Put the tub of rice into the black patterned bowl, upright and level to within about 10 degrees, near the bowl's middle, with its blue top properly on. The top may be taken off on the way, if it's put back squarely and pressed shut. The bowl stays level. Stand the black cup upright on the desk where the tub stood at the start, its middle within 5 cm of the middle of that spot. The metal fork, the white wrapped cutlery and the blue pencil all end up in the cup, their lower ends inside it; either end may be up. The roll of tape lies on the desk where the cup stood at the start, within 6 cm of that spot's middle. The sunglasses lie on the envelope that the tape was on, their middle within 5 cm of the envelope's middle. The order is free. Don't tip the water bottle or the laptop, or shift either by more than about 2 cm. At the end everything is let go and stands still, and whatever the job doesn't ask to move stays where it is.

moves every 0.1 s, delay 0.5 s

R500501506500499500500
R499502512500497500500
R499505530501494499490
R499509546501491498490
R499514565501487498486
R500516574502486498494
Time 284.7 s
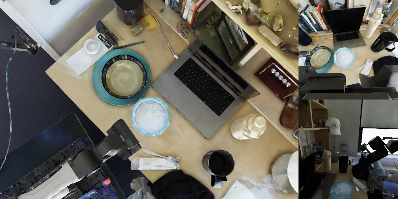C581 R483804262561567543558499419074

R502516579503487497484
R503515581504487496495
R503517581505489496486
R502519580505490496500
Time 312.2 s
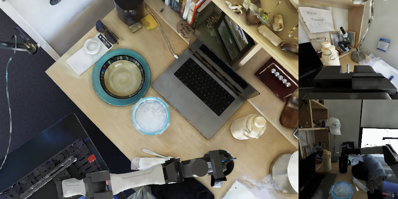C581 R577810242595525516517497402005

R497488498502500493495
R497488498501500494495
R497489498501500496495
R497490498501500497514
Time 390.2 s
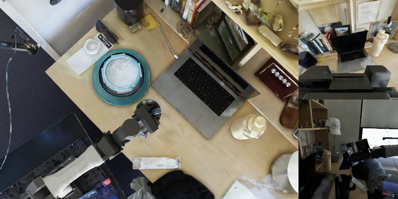C581 R507798285571541557558512419040

R484552444483512539500
R484553454483511539500
R485550461483512537500
R488543469484511533500
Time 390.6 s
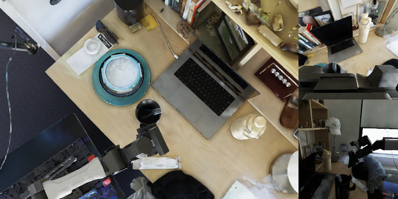C581 R509804262565564540541515410059

R490537473485511530500
R492526478487510524500
R493518481489509519500
R492508485492507513500
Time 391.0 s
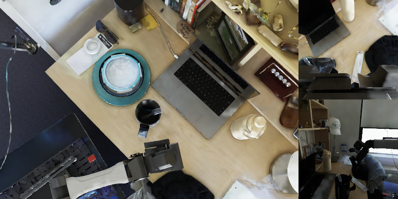C581 R508822246539590521522513403065

R494502489494505508500
R497497492495503504500
R500494495496502501500
R502494496
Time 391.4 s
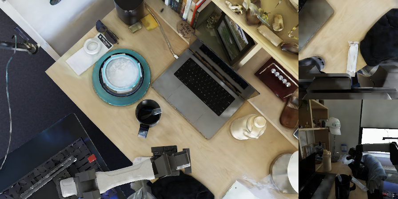C581 R508837239510599505509505401065

R502495497
R502495497
R503495497
R503496498
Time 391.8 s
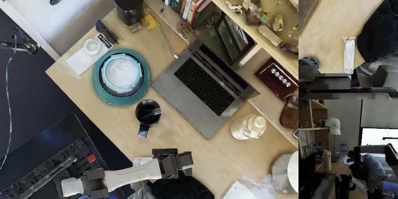C581 R506839237500600500504500400065

R502497499
hold
hold
hold
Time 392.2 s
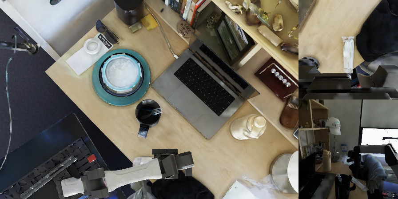C581 R506839236500600499503499400065

hold
hold
hold
hold
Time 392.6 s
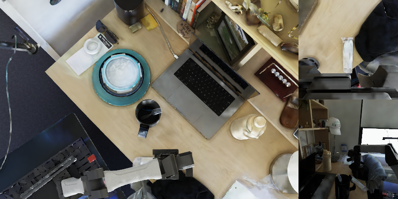C581 R506838236501600498503498400065

R504504500
R508508500
R518519500
R526527499
R530532498
R531532496
R524528497
R518524498501499497500
R511521499501499497500
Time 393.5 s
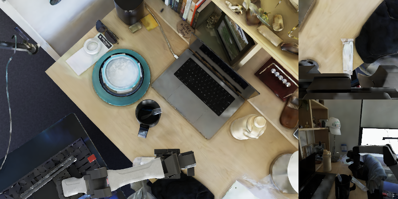C581 R509841236500600497503497400065

R507521499501498498500
R503522498
R500524498
R500520498
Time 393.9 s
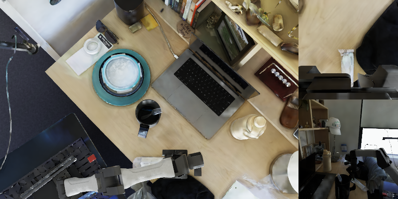C581 R516852236498600497501497400065

R500516498
R500510498
R499508497
R499506497501498500494
